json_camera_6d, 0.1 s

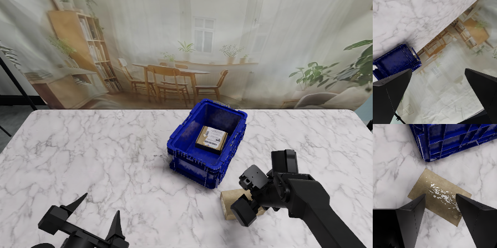R 187 221 635, -27 32 91, 79 -47 40, 50. L -210 202 509, 10 -52 85, -77 -58 -26, 86. Camera 707, 0 -69 -73
{"right": {"position": [0.187, 0.221, 0.635], "rotation": [-0.557, -0.821, 0.124, 0.785, -0.472, 0.401], "gripper": 0.050}, "left": {"position": [-0.210, 0.202, 0.509], "rotation": [-0.629, 0.627, 0.460, -0.771, -0.580, -0.264], "gripper": 0.086}}

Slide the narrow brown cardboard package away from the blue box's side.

{"right": {"position": [0.187, 0.226, 0.640], "rotation": [-0.547, -0.828, 0.118, 0.786, -0.460, 0.413], "gripper": 0.050}, "left": {"position": [-0.210, 0.203, 0.509], "rotation": [-0.629, 0.628, 0.459, -0.771, -0.579, -0.264], "gripper": 0.086}}
